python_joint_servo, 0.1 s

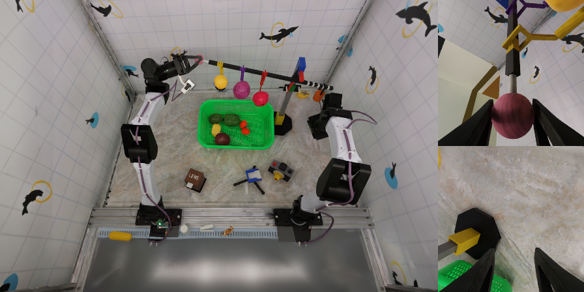R joints -14 87 74 -53 0 60, 347 -393 167, 41 -11 -91, -89 -29 -36, 37. L joints -6 123 111 45 69 108, 507 100 428, 22 -95 20, 78 5 -63, 35. Camera -177 1 945, 50 4 -87, 1 -100 -4
right.servo_j([-0.241, 1.512, 1.295, -0.924, -0.004, 1.053])
right.gripper.move(0.037)
left.servo_j([-0.107, 2.140, 1.932, 0.787, 1.198, 1.890])
left.gripper.move(0.035)

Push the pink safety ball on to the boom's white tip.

right.gripper.move(0.036)
left.servo_j([-0.120, 2.137, 1.930, 0.773, 1.182, 1.908])
left.gripper.move(0.029)
